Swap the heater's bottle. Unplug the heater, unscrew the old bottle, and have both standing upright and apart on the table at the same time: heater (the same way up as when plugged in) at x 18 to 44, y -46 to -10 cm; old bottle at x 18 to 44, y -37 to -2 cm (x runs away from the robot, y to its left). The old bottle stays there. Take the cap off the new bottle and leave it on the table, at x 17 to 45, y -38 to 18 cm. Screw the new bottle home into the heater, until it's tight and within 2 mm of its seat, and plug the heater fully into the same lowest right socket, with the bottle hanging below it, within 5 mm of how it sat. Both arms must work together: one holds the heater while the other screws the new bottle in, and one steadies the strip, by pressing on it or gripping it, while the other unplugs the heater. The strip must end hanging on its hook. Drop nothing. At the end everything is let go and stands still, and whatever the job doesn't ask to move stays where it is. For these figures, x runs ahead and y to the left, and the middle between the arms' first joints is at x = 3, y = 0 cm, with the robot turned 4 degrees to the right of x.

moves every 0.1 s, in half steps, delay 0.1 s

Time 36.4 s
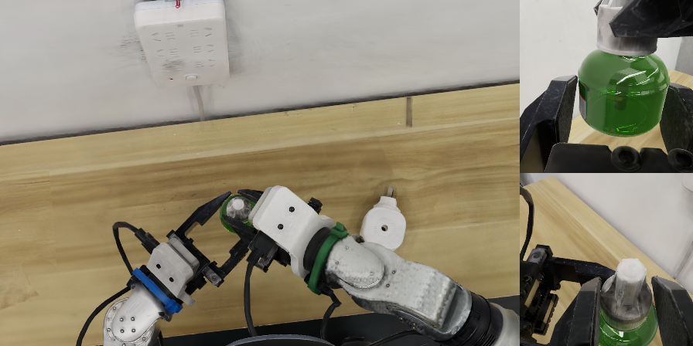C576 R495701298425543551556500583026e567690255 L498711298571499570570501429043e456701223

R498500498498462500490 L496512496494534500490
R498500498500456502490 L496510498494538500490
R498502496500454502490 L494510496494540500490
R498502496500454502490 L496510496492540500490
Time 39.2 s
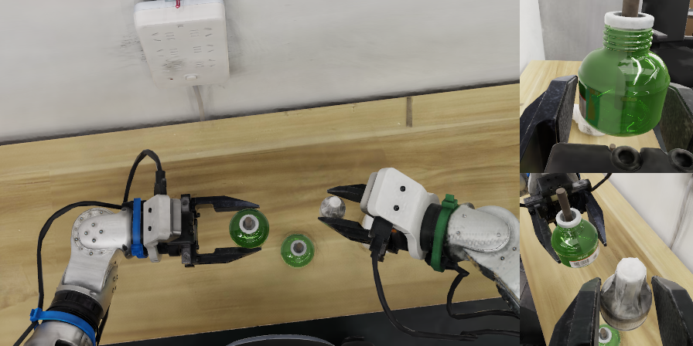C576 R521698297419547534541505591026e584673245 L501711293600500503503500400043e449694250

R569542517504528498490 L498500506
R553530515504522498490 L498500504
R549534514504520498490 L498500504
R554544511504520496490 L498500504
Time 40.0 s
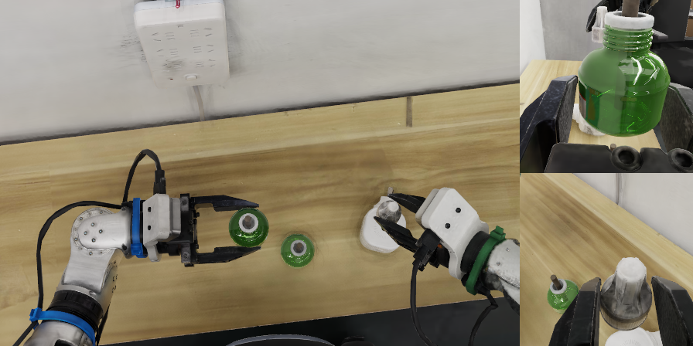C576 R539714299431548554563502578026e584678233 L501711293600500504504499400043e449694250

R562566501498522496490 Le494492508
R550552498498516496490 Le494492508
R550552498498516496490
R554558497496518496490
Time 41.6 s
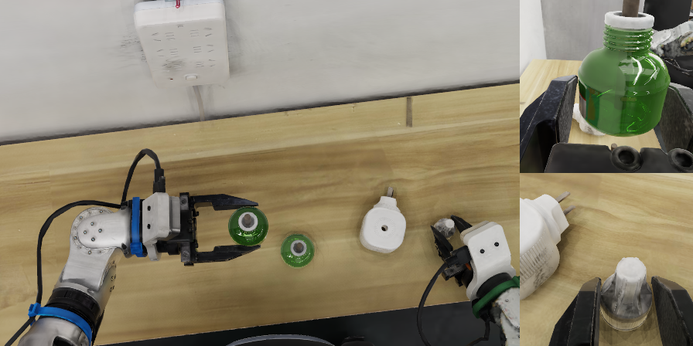C576 R564751301467551580593502537026e568695236 L501711293600500504504499400043e448693251

R513522487496510496490
R509512488496504498490
R507512488494502498522
R507512488494502498522
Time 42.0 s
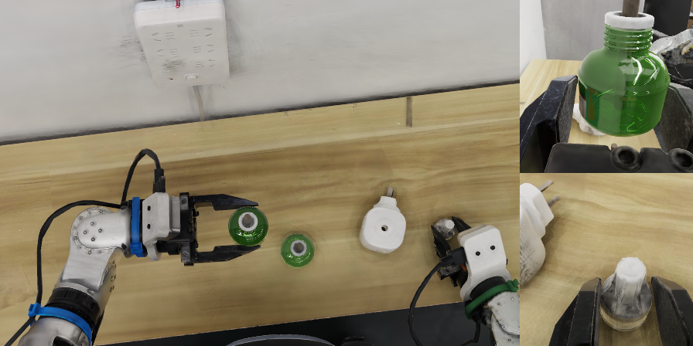C576 R565753301472550582595500532027e565696238 L501711293600500504504499400043e448693251

R507512486494502500518
R503508488
R505508488
R504508490
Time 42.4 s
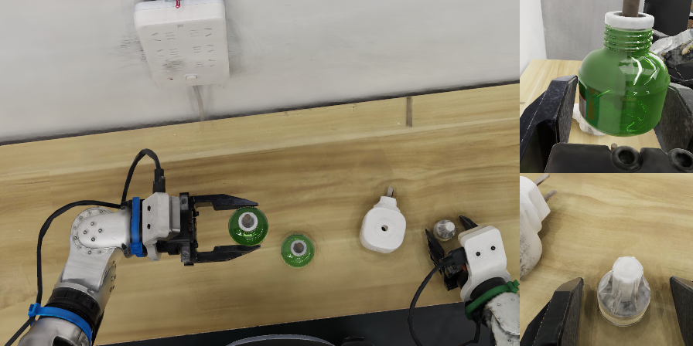C576 R565754300473551582595500531046e565696238 L501711293600500504504499400043e448693251

R504508490
R507498480
R511490472
R514472457
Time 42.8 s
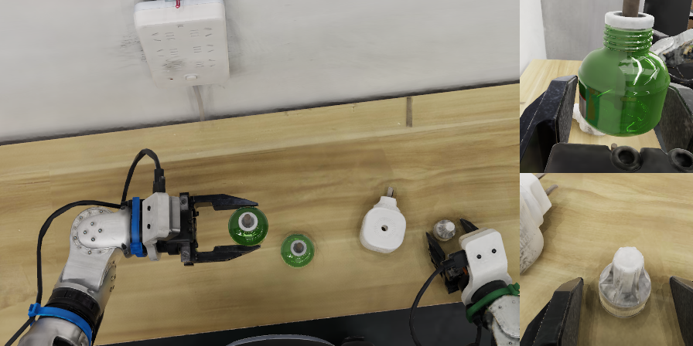C576 R566754298473552581595500531046e566696235 L501711293600500504504499400043e448693251

R517460447
R480458453506502502534
R447464470510504504534
R437474481510504504521
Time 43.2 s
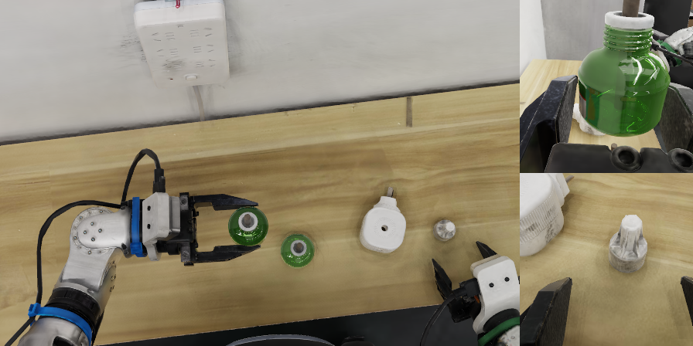C576 R566748290475551582595500530068e570692223 L501711293600500504504499400043e448693251

R441484483e478500461 Le496494506
R447494485502502502500e477504471 Le496492508
R457498488
R469498489502502500500
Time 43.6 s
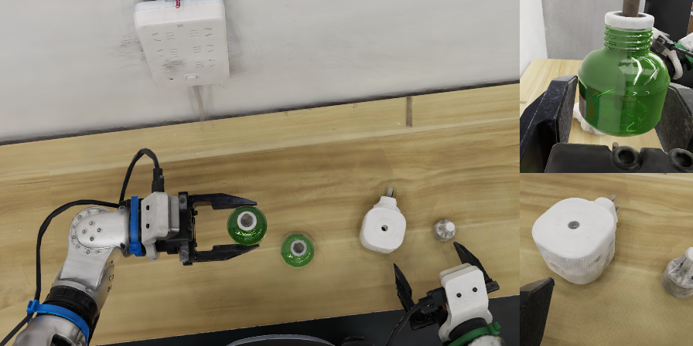C576 R556745289475546585596500528080e567692217 L501711294600501504504499400043e448692252

R467502484
R473504485
R481504487
R483506485
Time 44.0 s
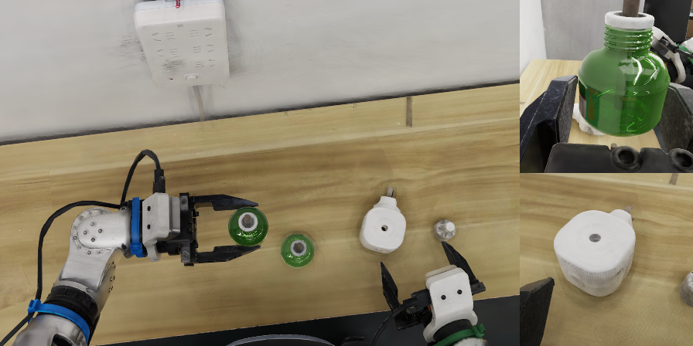C576 R552743289476544586596500527080e565693216 L501711293600500504504499400043e448692252

R483508483498500502500
R479506485
R477506485
R483506485
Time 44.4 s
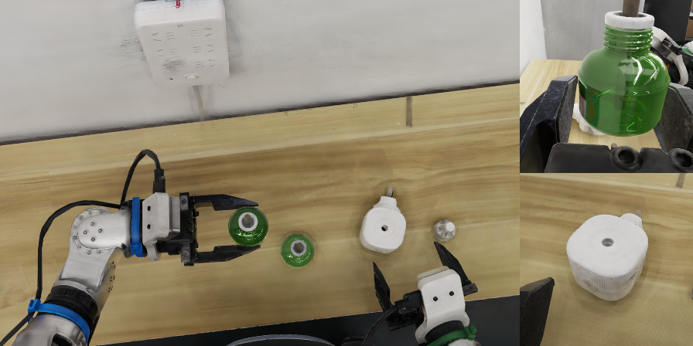C576 R549743289476543587596500526080e564693215 L501711293600500504504499400043e448692252

R487506485
R493508486
R495510486
R495510486
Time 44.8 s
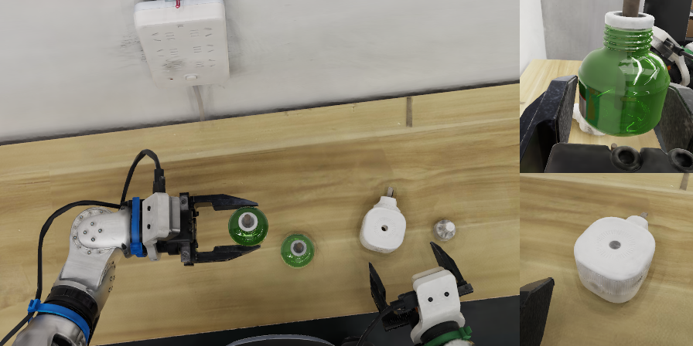C576 R548743289476543587596500526080e564693215 L501711293600500504504499400043e448692252

R495508486
R495508486
R495508486
R495508486
R495508486
R494506490
R496504494
R498502496
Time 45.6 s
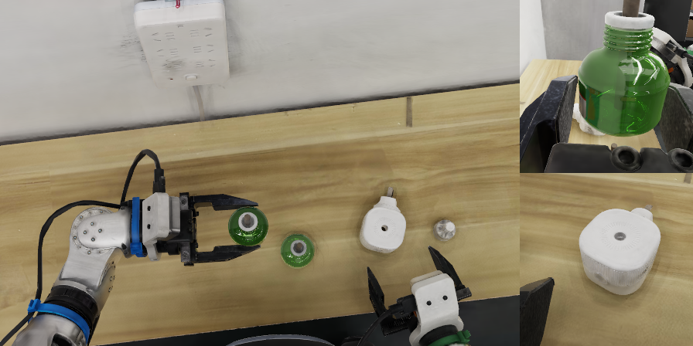C576 R548744287476544586596501527080e564693214 L501711293600500504504499400043e448692252

hold
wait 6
R495508512
R493514524
R486528541
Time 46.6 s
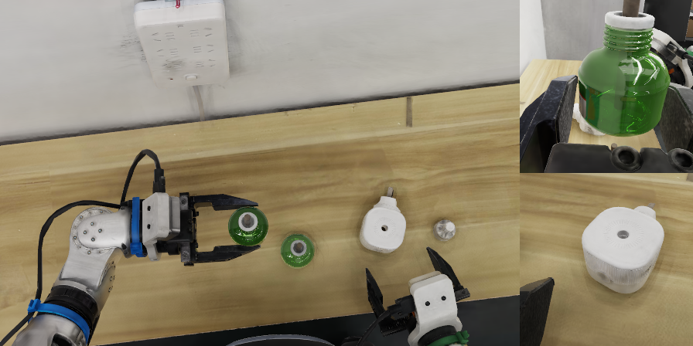C576 R547744288476544586596501527080e563693215 L501711293600500504504499400043e448692252

R484538551
R484540547
R488536539
R491526528
